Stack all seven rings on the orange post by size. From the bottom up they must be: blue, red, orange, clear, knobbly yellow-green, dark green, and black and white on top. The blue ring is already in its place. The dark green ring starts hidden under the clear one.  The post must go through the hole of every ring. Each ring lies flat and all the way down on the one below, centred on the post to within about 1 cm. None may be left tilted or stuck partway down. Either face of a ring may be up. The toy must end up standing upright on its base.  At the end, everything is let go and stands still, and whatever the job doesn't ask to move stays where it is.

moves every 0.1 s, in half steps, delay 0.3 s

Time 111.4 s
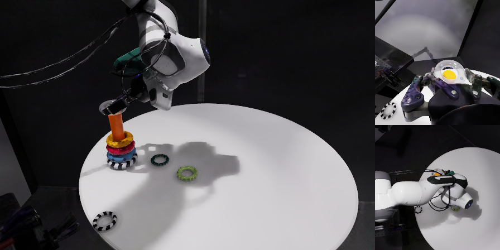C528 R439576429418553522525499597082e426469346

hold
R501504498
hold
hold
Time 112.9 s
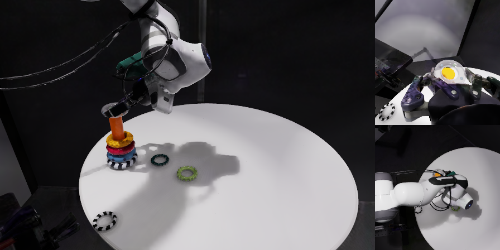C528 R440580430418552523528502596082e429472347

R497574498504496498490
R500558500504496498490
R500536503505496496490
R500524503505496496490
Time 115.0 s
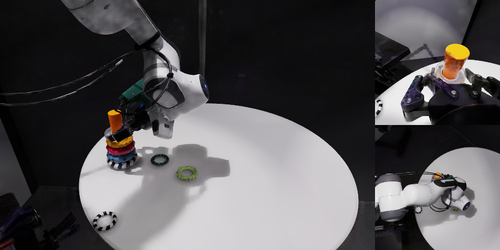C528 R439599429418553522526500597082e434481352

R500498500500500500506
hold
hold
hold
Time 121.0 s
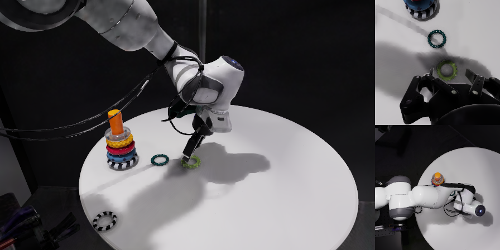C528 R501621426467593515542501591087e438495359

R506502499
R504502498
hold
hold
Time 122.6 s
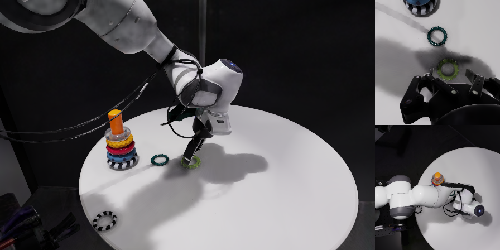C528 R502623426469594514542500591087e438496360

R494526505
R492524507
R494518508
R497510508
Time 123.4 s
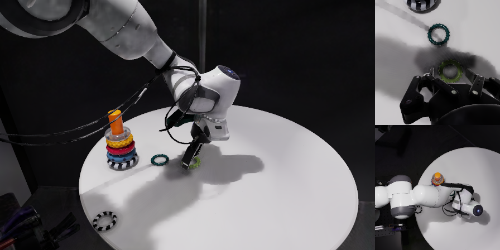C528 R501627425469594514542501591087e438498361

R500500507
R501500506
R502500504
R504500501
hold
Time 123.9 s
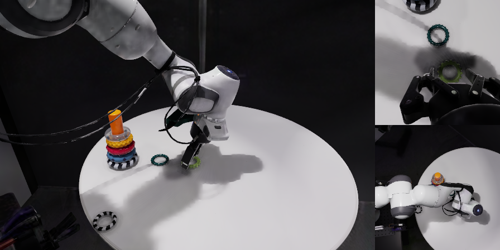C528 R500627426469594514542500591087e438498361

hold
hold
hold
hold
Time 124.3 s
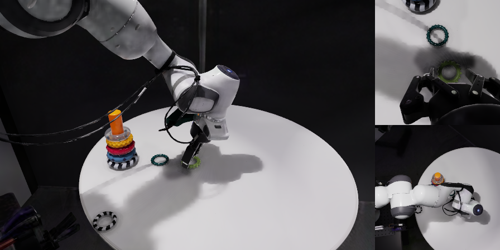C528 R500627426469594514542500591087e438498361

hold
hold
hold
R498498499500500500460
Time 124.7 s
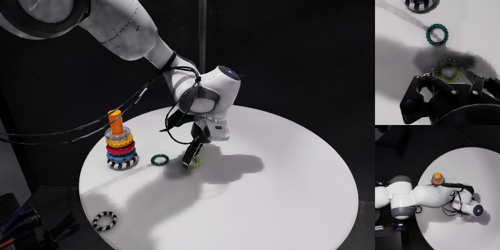C528 R501627426469594515542500591087e439499360

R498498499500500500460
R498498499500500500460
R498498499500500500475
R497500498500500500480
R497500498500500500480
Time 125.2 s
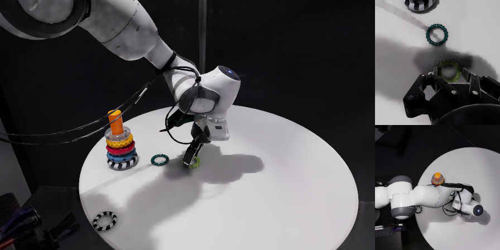C528 R501627427469594515542500591068e439499361

R497500498500500500480
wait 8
R497472498
R494446498
R464404501
R436370502
R402348501
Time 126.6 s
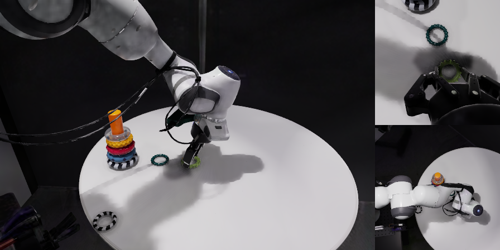C528 R501627427469594515542500591066e439499360

R377338497
R366338492493502502490
R365344486492502501490
R370348480492502501490
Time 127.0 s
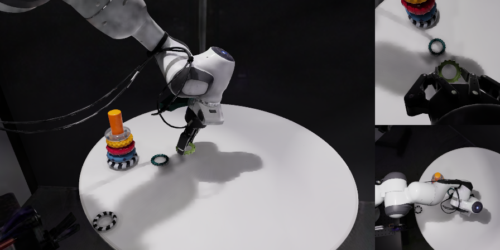C528 R494612429469594517542497591066e432486358

R377352477493502500490
R374364478493502500490
R368374478491502498490
R366418482492502497490
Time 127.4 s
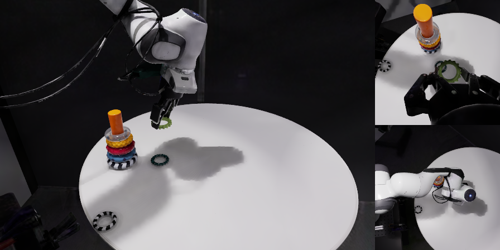C528 R475589431468593517542497591066e419467350

R364456485494502498490
R390494487494502498490
R418516489495504496490
R458524493496504495490
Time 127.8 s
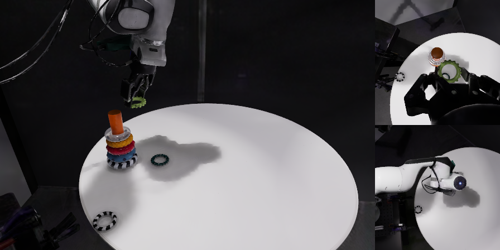C528 R455573431467593516541498591066e407456341

R482524497496506495490
R499514502498506496490
R505506506500506497490
R507500510500506497490
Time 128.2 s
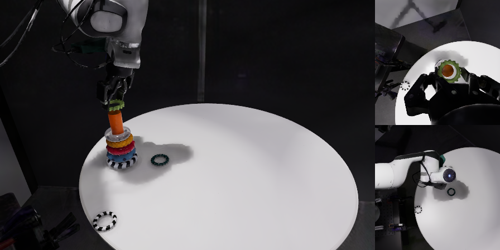C528 R441575429467593514540500592066e401453337

R508496513
R506494515
R506494515
R505494514
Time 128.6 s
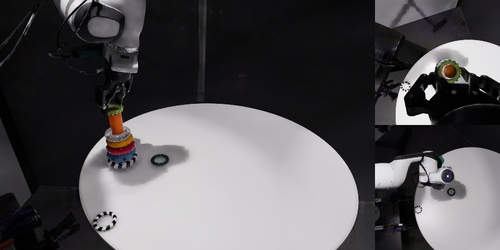C528 R440578428468594514541500591066e401453337

R505494514
R505494514
R504494511
R504496508
R506498505
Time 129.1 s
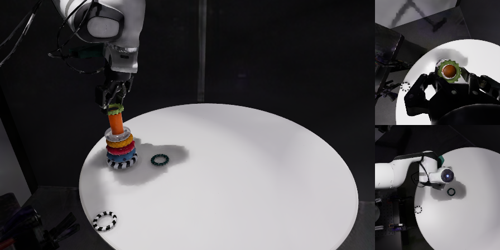C528 R440578428469594514542500591066e401453337

R504500501
R504502498
R504502498
hold
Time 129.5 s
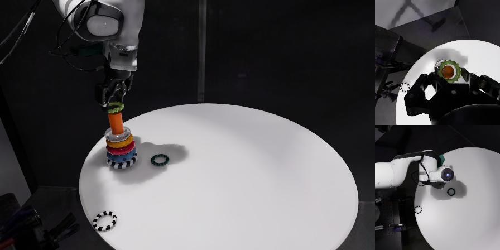C528 R440577430469594515543499590066e401453337

hold
hold
hold
hold
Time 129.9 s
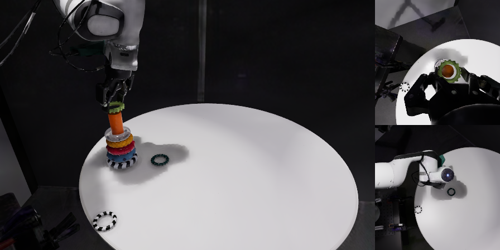C528 R441577430469594515543499590066e401453337

hold
hold
hold
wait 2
R500508497
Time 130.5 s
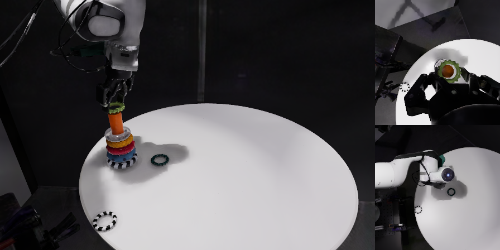C528 R441577430469594515543500590066e401453337

R501516496
R502524497
R501530498
R503542500
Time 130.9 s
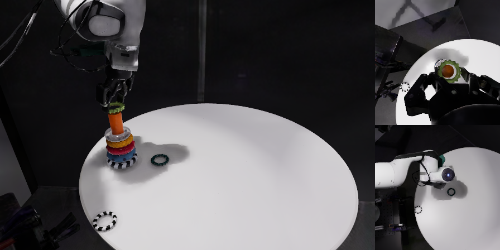C528 R441577430469594515543500590066e401453338

R503552502
R504564505
R501574506
R497566508506500499490
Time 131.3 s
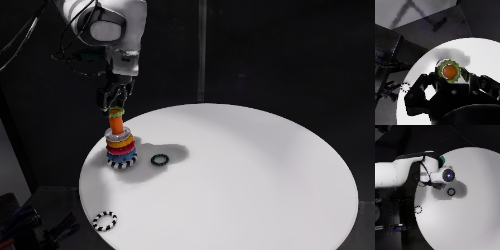C528 R441580429468594513543502590066e402454339

R494556508507500500490
R494538511507500500490
R496524512510502500490
R496510512510502500490
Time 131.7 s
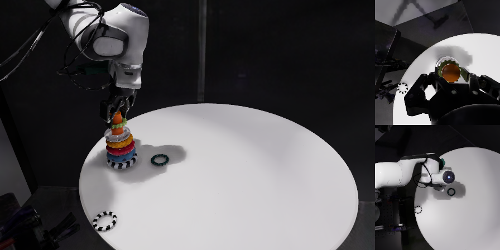C528 R442591428469594511542503591066e404457344

R496504512510502500490
R497502510507502500490
R497502510507502500490
R497502510507502500490
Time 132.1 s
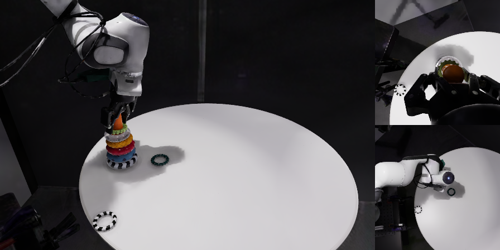C528 R441595428469594511542503591066e405459346

R497502510507502500490
R497502508507500500490
hold
R500502497
R499502494
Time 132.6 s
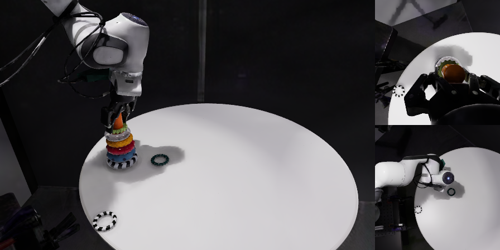C528 R441595429469594513542502591066e405459346

R499500494
R498498496
R498496499
R498496499
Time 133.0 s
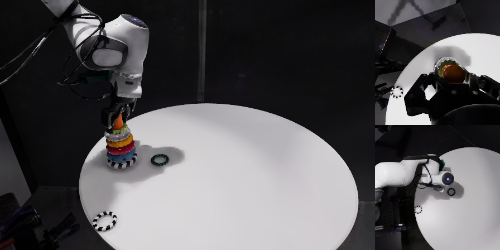C528 R441595429469594514542500591066e406459347

R498496499
R498496499
R498496499
R498496499500500500516
R498496499500500500516
R498496499500500500516
R498496499500500500510
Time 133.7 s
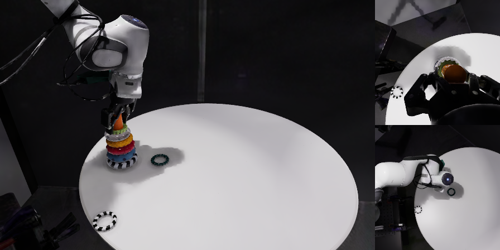C528 R441595429469594514542500591066e406459346

R498496499
R498496499
hold
hold
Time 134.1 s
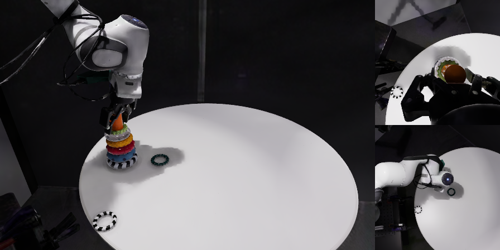C528 R441595429469594514542500591082e406459346

hold
hold
hold
R520486490
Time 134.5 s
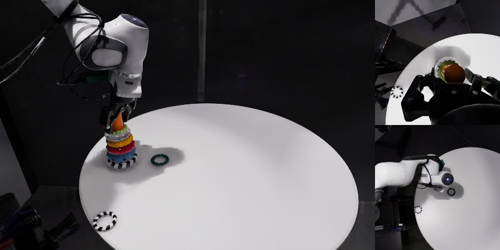C528 R441595429469594515542500591081e406458346

R542472481
R573460470
R596454459
R618498469500498507500
R630548483502496514500
R634600501504496518500
R637640518506498522500
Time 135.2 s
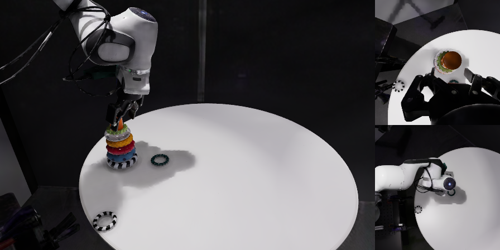C528 R450590426469593517544498590081e408458344

R623656530505498524500
R605656537503496522500
R564632541502496517500
R530608543503496510500
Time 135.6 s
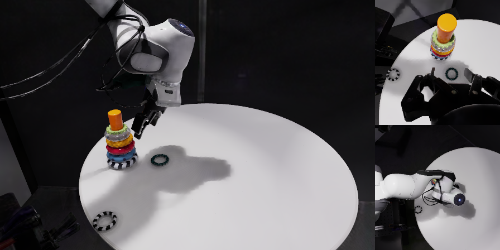C528 R465595422464591520544498590081e416463346

R504576538502496507500
R493550532
R496534525
R502528517
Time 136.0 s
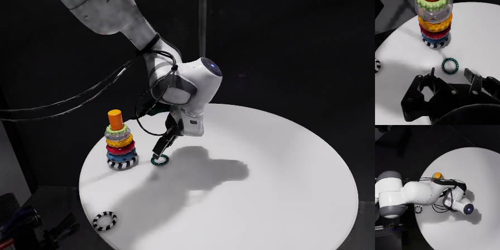C528 R477616425456587521543500590081e431482355

R507526510
R508526509
R510526507
R510526507
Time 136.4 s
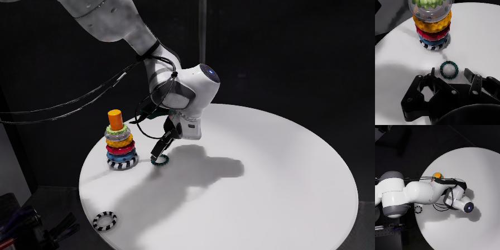C528 R475619427454586521542500591081e433485357

R510524507
R508518506
R506510505
R503502502
R501496498
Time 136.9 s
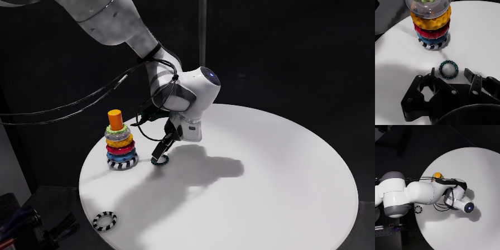C528 R475622428454586521542500591081e433487358

R500492497
R498494496
R498494496
R496494495
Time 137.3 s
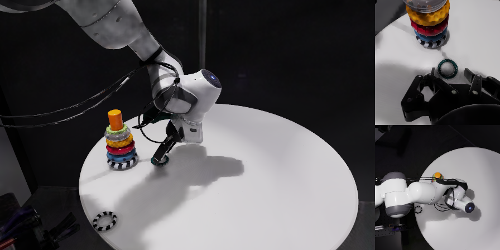C528 R476623429454586521542500591081e434488359

R496494495
R496494495
R496494495
R496494495
R495496496
R494496495
R494498495
R495498496
hold
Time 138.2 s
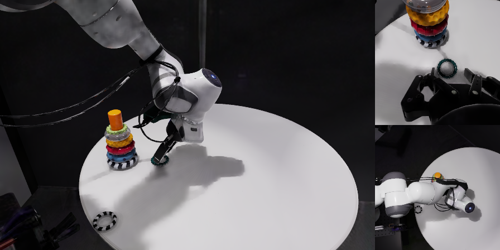C528 R476623429454586522542500591081e434488358

hold
hold
hold
hold
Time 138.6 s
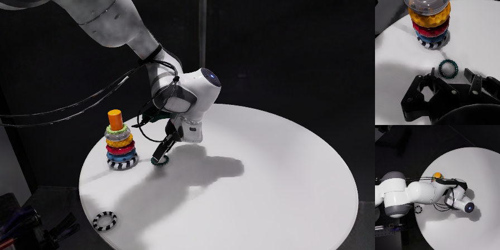C528 R476622428454586521542500591081e433487358

R496510505
R490518507
R488524509
R488528509
R493530510
R497530510
R501526508
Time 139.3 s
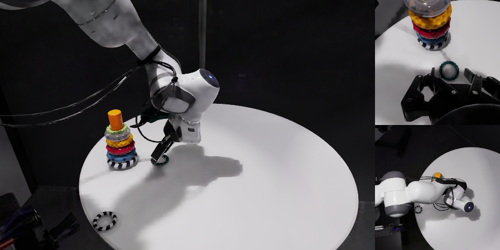C528 R474623428454586521542501591081e433487359

R503522510
R506520509
R506518509
R506518509
